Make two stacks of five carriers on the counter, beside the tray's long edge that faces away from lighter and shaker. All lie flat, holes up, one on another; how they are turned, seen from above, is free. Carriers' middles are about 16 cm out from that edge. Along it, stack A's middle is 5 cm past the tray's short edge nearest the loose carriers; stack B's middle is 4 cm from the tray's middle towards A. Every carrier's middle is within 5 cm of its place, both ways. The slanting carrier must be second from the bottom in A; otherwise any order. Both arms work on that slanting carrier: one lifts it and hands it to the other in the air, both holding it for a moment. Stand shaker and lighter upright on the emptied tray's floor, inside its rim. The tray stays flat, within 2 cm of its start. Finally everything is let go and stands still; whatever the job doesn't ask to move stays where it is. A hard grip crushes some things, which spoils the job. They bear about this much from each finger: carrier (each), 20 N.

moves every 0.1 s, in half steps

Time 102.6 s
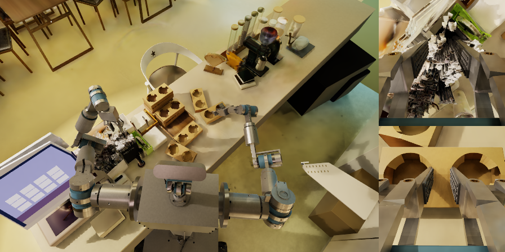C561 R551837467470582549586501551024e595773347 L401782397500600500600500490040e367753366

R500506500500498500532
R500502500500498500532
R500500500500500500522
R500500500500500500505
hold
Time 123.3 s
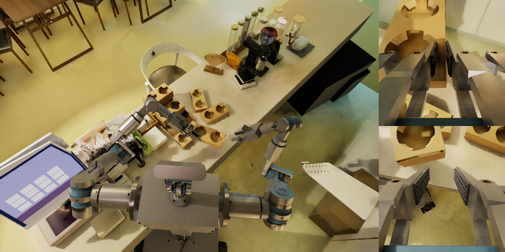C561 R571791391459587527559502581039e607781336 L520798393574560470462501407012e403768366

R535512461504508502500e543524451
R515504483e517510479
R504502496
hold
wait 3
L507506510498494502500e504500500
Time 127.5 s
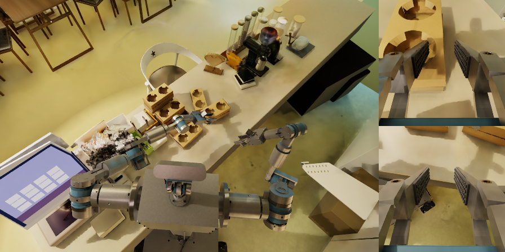C561 R575792388460587530561501579039e612783330 L549830451569560541551500414040e429765362

L496476498
L496472498
L494474498
L494474496
L496484498
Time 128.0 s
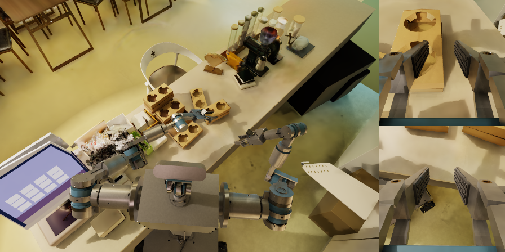C561 R575792388460587530561501579039e612783330 L548823450569560541551500414040e426766363

L498486500
L500480500
L500486500
hold
hold
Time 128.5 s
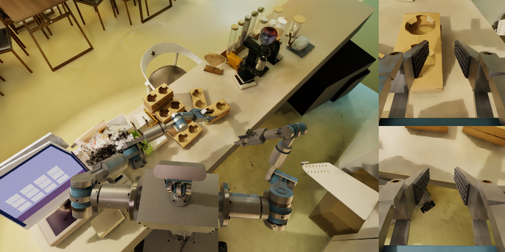C561 R575792388460587530561501579039e612783330 L548821450569560540551500414040e425766363

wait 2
L496498504e500498500
L485490517500498500500e498498502
L469480536502496502500e494498502
L450470554504494502500e492496505
L434462565504492504500e488496505
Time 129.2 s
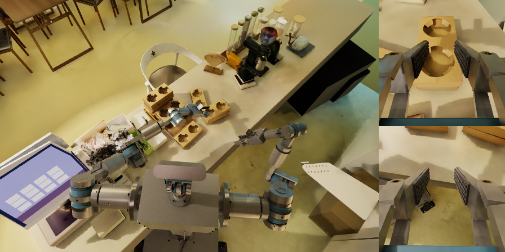C561 R575792388460587530561501579039e612783330 L540817458567560544553502415040e424765364

L417458574504490504500e488494505
L403452579504490504500e486496505
L385454580502490504500e486494505
L375452577502490504500e486494505
L365456572500490504500e484494505
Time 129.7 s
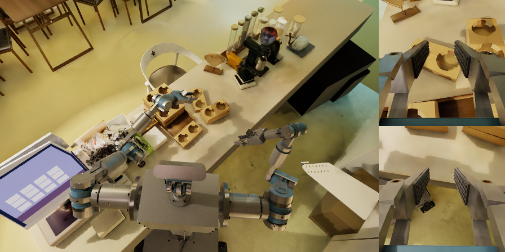C561 R575792388460587530561501579039e612783330 L510805479560561551560508420040e420764365

L356460564500490502500e484494505
L351464553500490500500e486498501
L350472539498490500500e488498501
L353478525498492500500e490496501
L361486512498494498500e492496501
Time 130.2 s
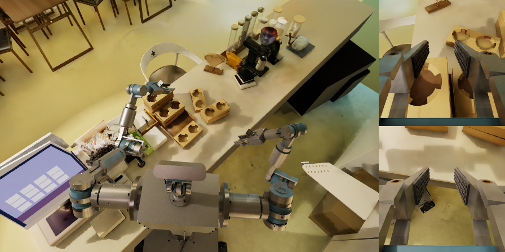C561 R575792388460587530561501579039e612783330 L475798490555562555565509425040e417764365

L372494501496494496500e492496501
L383498492496496494500e494494502
L397502483498498494500e496494500
L410504478498498494500e498496500
L426508475498498494500e498496500
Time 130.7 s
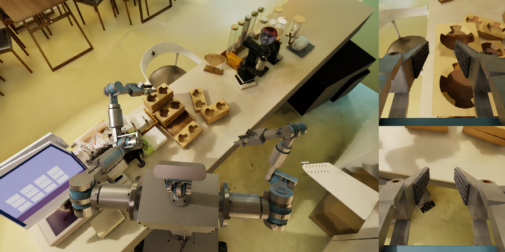C561 R575792388460587530561501579039e612783330 L443798486557561555568504427040e416763365

L442506476498500494500e500496500
L456506479498500494500e500494502
L469502484e500496500
L483502489e500500500
L494502496e500500500
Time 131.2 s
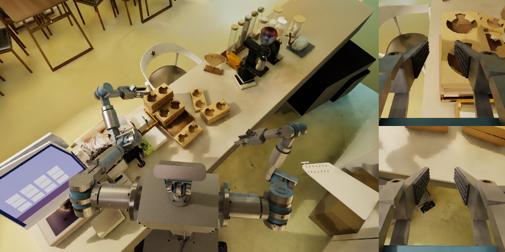C561 R575792388460587530561501579039e612783330 L434799482558560555568501427040e416762365

hold
hold
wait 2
L506510498
L510520495500500498500
L510518495
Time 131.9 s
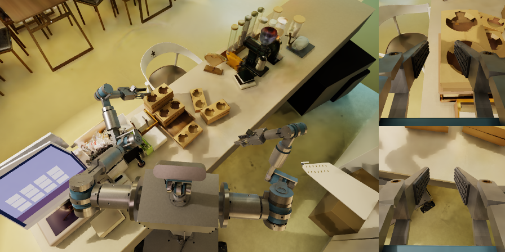C561 R575792388460587530561501579039e612783330 L435801482558560555568501427040e416763365

L506518500
L504518504e481518493
L504518502e479520491
L502520500
L502516502
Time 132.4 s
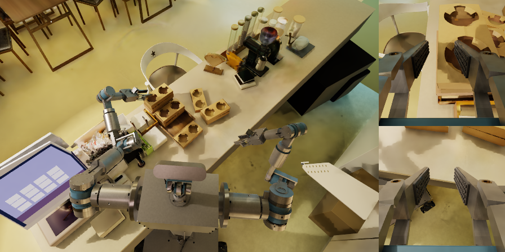C561 R575792388460587530561501579039e612783330 L436805482559560555568500427040e414766363

L502514502
L502512502
L500506502500500500495e486510497
L498502500500500500495e486508497
L500502498500500500492
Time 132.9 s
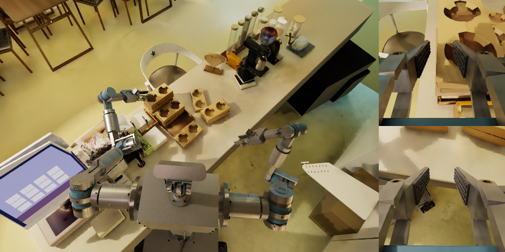C561 R575792388460587530561501579039e612783330 L436808482559560555568500427035e413768362

L500500500500500500492
L500500500500500500492
L500500500500500500492
L500500500500500500492
L500500500500500500492
